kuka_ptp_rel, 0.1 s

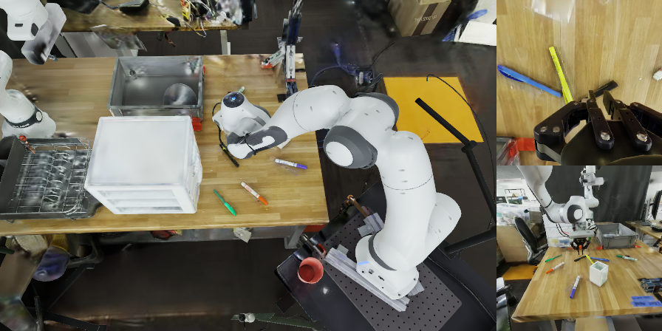R joints 1 39 11 -103 -11 143 -37, 642 128 59, 0 -1 -100, -81 59 0, 20. Camera 114 499 1229, 34 -28 -90, -62 -78 1

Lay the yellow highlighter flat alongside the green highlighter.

PTP_REL {A1 -1.61, A2 0.77, A3 0.56, A4 1.67, A5 -0.11, A6 -0.92, A7 -4.80}
GRIP(40.0)
